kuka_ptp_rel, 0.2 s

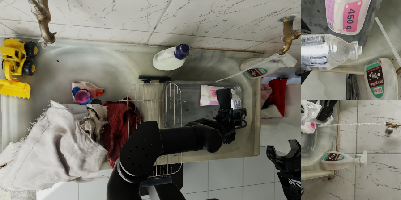R joints 75 -22 -31 -148 -36 1 5, 269 -334 180, 96 15 -25, 15 -99 -2, 107. L joints 114 161 82 -101 151 -9 31, 379 -190 92, 20 -72 -66, 10 -66 75, 54. Camera 444 324 717, -2 -21 -98, 0 -98 21

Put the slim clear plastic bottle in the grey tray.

L: PTP_REL {A1 1.14, A2 4.05, A3 -1.42, A4 6.34, A5 -0.91, A6 3.57, A7 -3.60}
L: GRIP(13.9)
